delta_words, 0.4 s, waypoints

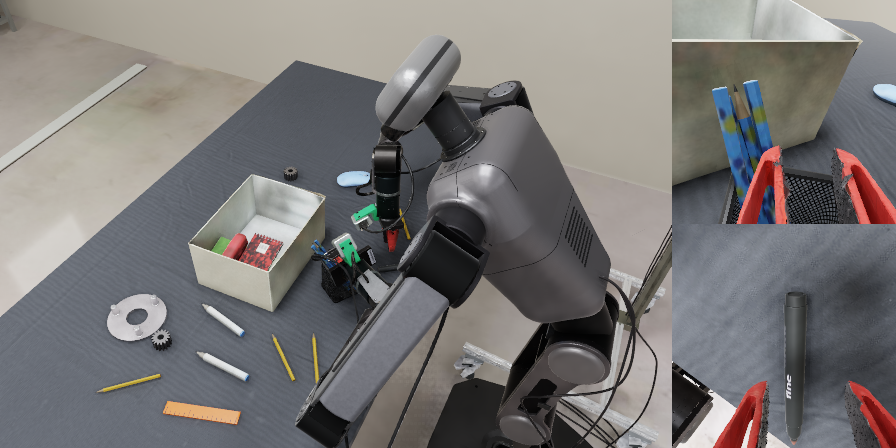R 136 1041 1028, 4 98 -20, -19 21 96, 36. L 4 991 946, -45 22 87, 84 -22 49, 18. Camera 1127, 0 69 72, 100 0 0

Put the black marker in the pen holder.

R right 5 down 69 near 18 cw 1 open 1 L right 21 up 42 near 62 tipnear 11 cw 7 tipright 5 open 1
